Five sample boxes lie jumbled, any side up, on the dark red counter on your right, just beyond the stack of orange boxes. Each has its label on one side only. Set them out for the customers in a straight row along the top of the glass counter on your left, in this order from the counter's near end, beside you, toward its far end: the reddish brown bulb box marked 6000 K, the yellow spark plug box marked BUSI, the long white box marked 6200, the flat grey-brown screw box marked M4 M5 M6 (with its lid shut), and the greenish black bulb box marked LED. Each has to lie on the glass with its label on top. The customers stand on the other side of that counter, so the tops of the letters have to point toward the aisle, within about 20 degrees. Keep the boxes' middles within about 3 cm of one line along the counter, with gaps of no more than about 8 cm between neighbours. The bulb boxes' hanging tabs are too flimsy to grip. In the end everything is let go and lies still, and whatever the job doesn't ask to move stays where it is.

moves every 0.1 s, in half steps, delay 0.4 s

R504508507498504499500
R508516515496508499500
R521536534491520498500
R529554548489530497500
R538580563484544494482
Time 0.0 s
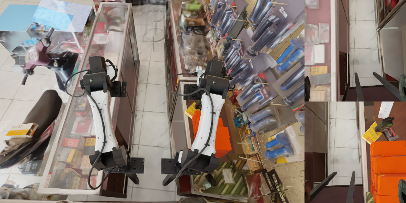C559 R555659353501590544600500498098 L455659356501588547600499499098

R545594571483556490482
R550604574484564485473
R551608572485570483481
R552608567491574482490
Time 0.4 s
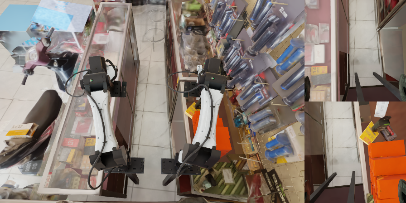C559 R557664359506591541599499489094 L455659356501588547600499499098

R553608565497576478500
R552610561502578477500
R550612558506576474500
R548614552512576472500
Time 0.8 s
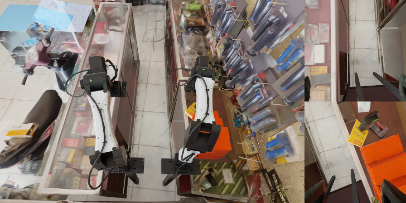C559 R563681373521593530592491463062 L455659356501588547600499499098

R547616546515574469500
R545616540519572468500
R544618536520570466500
R543610532527564466500
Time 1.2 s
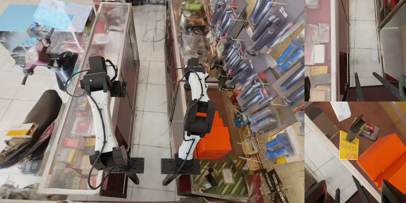C559 R569701385539590519572482433062 L455659356501588547600499499098

R541600533531560466500
R537574526531550469500
R533562523530542472500
R527538516523530478500
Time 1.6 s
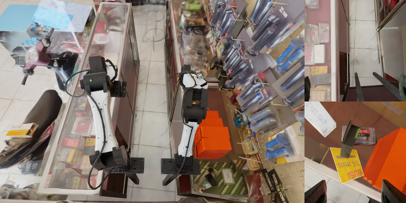C559 R575727392557582506540479411062 L455659356501588547600499499098

R520524515518520481500
R516506513513512484500
R511498512509508487500
R509494510506504490500
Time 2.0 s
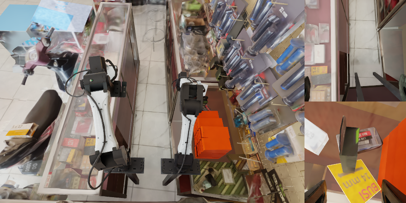C559 R579741394567575501517486403062 L455659356501588547600499499098

R507496511504504493500
R505496511504502493500
R504496509504502493500
R503498505
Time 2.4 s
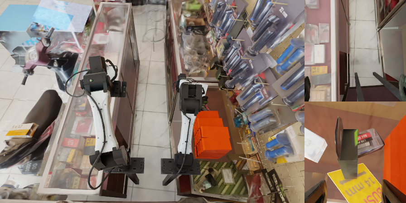C559 R580742394569572501512489401062 L455659356501588547600499499098

R501500504
hold
hold
hold
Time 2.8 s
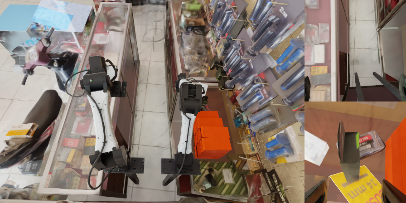C559 R581742395571571501511490401062 L455659356501588547600499499098

hold
hold
R506510500 L498508507498504500500
R511520501 L496516516496506501500
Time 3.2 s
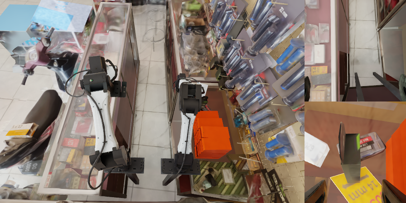C559 R581742395572570501511490401062 L455659356501588547600499499098

R524544496494502500500 L490540533490516502500
R533562494491502498500 L483558548486526503500
R543572491491502498500 L477584564482538501500
R551568489491502498500 L475598572479548499500
R547552490492500500500 L480608575483560496500
R537542493494498500500 L482608577488566493500
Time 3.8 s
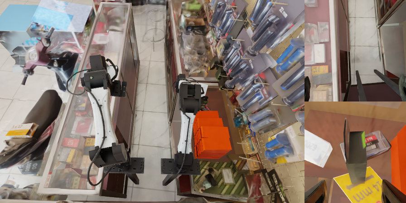C559 R581747397572569503511492401062 L454665361502591541600501493098

R527528493494498500500 L487606573493570489500
R521520493494498500500 L490604575499572486500
R516512492494498501500 L495598580508574482500
R515504494 L496592583515574480500
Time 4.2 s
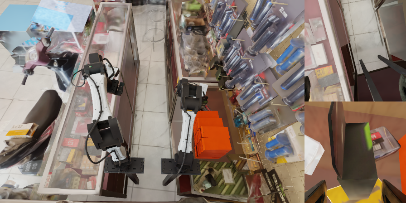C559 R587757397573569501509491401062 L449681371510596528597498474098

R513502493496500501495 L503586578521572478500
R511502493496500501495 L508582574523568478500
R511502493496500501488 L512566565524558480500
R511502493496500501490 L513554559526548481500
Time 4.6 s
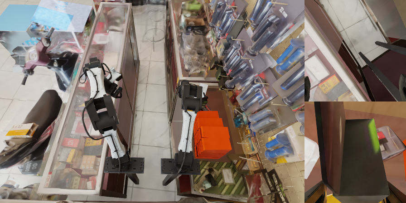C559 R589760397573569501511490401062 L446706382526596511579486441098

R509502494496500501487 L514534546523534486500
R505502495498500500491 L514518538522524488500
R501502498498500500465 L512502530516514490500
R500502498498500500469 L511492526514508490500
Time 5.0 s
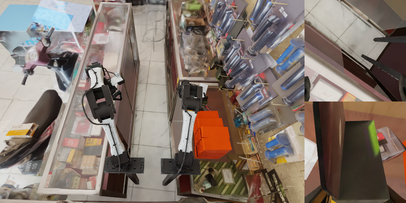C559 R589760397573569501511489401050 L447720390537593506559481421098

R500502498500500500485 L508490523511504493500
R500500498500500500488 L507490521511502493500
R500500498500500500488 L507490521509502494500
R500502498500500500488 L507490519509502494500
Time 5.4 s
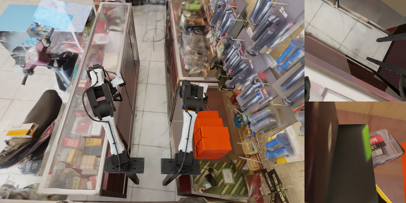C559 R590760396573569500511489401022 L448725392540591506549484414098

R500482506502500501490 L506492515507502494500
R501464512504500501490 L504496509505500495500
R503438522 L501498506
R504412532508500500490
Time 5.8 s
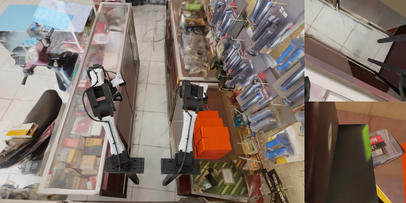C559 R590760396573569500511489401020 L448725394541591507548485414098

R503386553510494498490
R502362565510490498490
R482374585505468497490
R460398597503446497490
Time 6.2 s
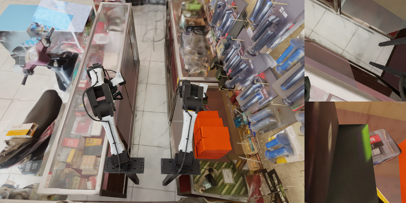C559 R590759396572569498511486402020 L449724395544589510547486413098

R438432596495430497490
R416454591487420499490
R403472580483416498490
R400478577485414498490
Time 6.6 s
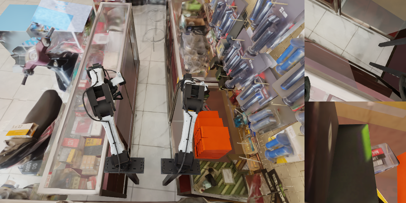C559 R591748403572569502518485403020 L449724395544589510547486413098

R395476576488412495490
R388474578492410494490
R378472574496408493490
R372472571498408490490
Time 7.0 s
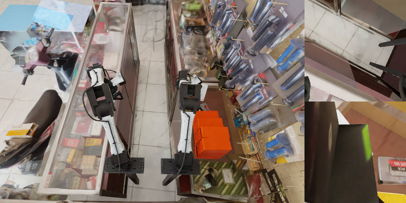C559 R580747417567569527552482417021 L449724395544589510547486413098

R365472563501406489490
R360472560505406488490
R357478546507406486490
R351480539510406483490
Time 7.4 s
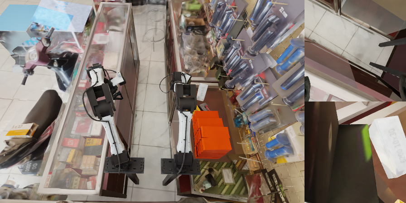C559 R565749429552568552582479446021 L449724395544589510547486413098

R346484528512406483490
R342488521515406480490
R341494507517406479490
R340502495519408479490
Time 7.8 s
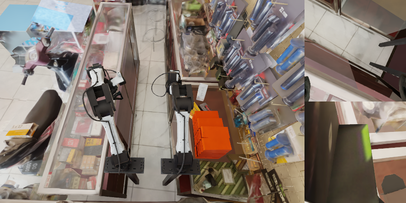C559 R548747439528562573595475484021 L449724395544589510547486413098

R340502480523408478490
R339496474527408477490
R342494461530408478490
R344490453534410479490
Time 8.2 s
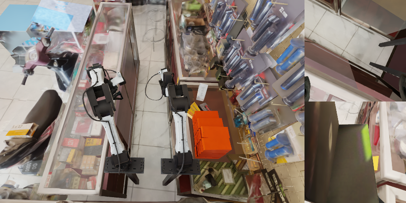C559 R527742445500550586591464521021 L449724395544589510547486413098

R347490441538412480490
R351492430540412480490
R355494417543412481490
R362494409545412482490
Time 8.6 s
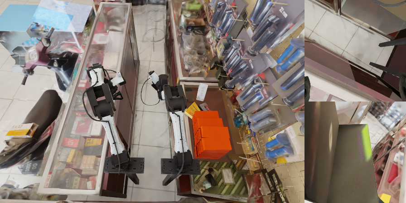C559 R507741444469538587571448548021 L449724395544589510547486413098

R371492398548414484490
R378490392550416487490
R386490384555416488490
R395492378555416490490
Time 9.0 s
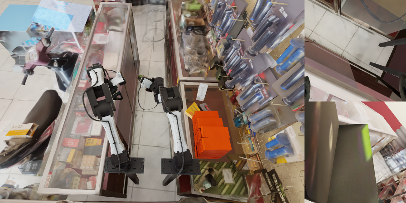C559 R487739437439524576543430557021 L449724395544589510547486413098

R407494377556420494490
R418490380557422496490
R434488393549432498490
R447486404546440501490
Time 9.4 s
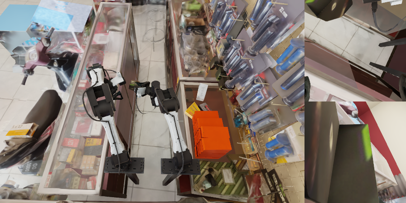C559 R469739421414511549514412545021 L449724395544589510547486413098

R461486425535452501490
R470492439525462502490
R479492458517474502490
R484492469511482501490
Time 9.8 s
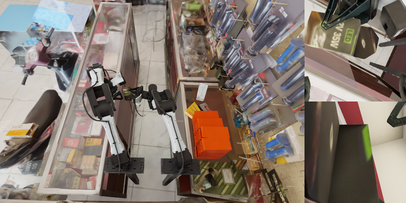C559 R461739408403504525502404527021 L449724395544589510547486413098

R486492477504486501490
R487492481504488501490
R485490483502488501490
R485490483502490501490
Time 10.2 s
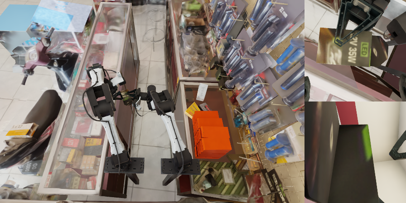C559 R458739402401502512500401515021 L449724395544589510547486413098

R488492486502492501490
R494494491
R497496497
R500496500
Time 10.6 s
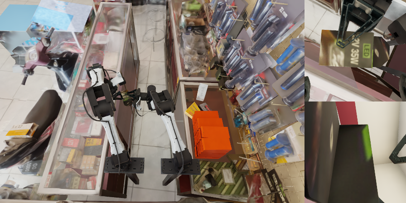C559 R458738401400502509500401514021 L449724395544589510547486413098

R500496502
hold
hold
hold
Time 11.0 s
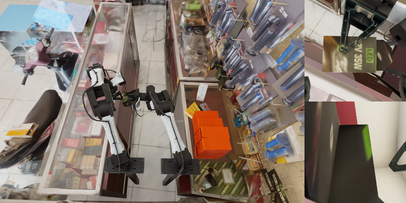C559 R457738399400501506499401513021 L449724395544589510547486413098

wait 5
L504508501
L507516502
L512536505496504501500
L517556504494506500500
L525572502491504498500
L533570502493504498500
